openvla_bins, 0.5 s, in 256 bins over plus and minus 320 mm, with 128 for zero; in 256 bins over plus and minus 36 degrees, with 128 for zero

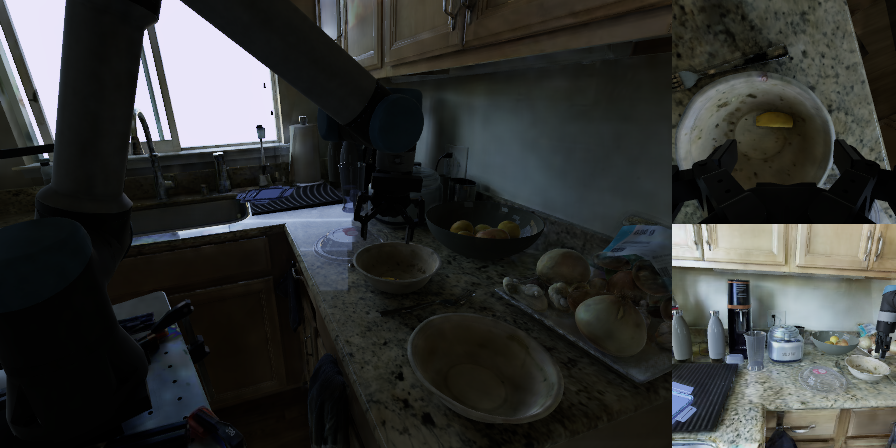R 110 31 711, -5 92 38, -100 -8 6, 85. Camera 424, -4 -93 -37

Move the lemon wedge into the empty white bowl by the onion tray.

130 134 134 128 144 136 255
